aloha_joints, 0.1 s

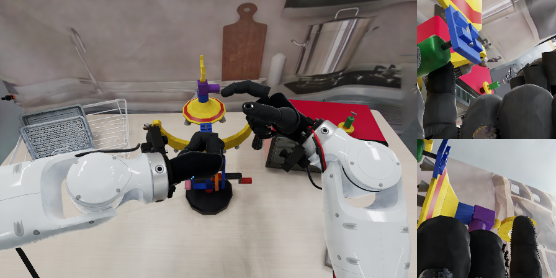R joints -85 -88 96 -116 1 12 47, 417 -50 439, -27 82 50, -90 -40 18, 51, tips -23 -121 197, -14 -193 196, -4 -127 90, 6 -125 86, 10 -127 69. L joints 24 -34 -4 -126 134 -11 3, 438 1 333, 96 -1 -29, -1 -100 1, 13, tips -17 146 187, -15 162 177, -11 134 94, -1 132 80, 10 126 67. Camera 95 -10 697, 69 2 -72, 0 -100 -3
[0.416, -0.589, -0.076, -2.206, 2.331, -0.196, 0.048, 0.15, -0.017, 0.146, 0.187, -0.015, 0.162, 0.177, -0.011, 0.134, 0.094, -0.001, 0.132, 0.080, 0.010, 0.126, 0.067, -1.479, -1.531, 1.673, -2.024, 0.014, 0.207, 0.823, 0.58, -0.023, -0.121, 0.197, -0.014, -0.193, 0.196, -0.004, -0.127, 0.090, 0.006, -0.125, 0.086, 0.010, -0.127, 0.069]

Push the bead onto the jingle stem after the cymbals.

[0.394, -0.585, -0.090, -2.211, 2.302, -0.223, 0.075, 0.00, -0.018, 0.147, 0.187, -0.015, 0.162, 0.177, -0.011, 0.134, 0.094, -0.001, 0.132, 0.079, 0.010, 0.126, 0.067, -1.479, -1.531, 1.673, -2.024, 0.014, 0.207, 0.823, 0.60, -0.023, -0.121, 0.197, -0.014, -0.193, 0.196, -0.004, -0.127, 0.090, 0.006, -0.125, 0.086, 0.010, -0.127, 0.069]
